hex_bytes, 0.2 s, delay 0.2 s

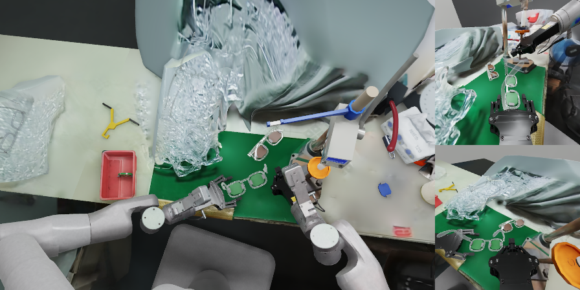R 173 900 190, -27 56 78, 91 -10 39, 0. L 44 983 151, 88 30 38, 40 0 -92, 61. Camera 1003, 0 96 29, 100 0 0

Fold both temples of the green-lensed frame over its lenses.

800800800800800800FFF7E480C7F67E277B7F41BF
